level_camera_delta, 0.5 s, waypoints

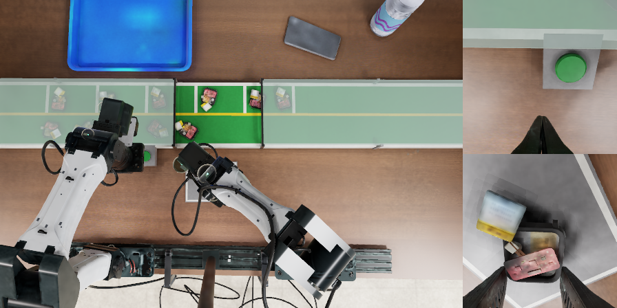R -4 975 39, 3 100 -2, 57 0 82, 37. L -228 906 92, -1 100 -2, 100 1 -1, 0. Camera 998, 2 99 12, 100 -2 0

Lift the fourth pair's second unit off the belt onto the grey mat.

R499499497500500500489 L500500500500500500500
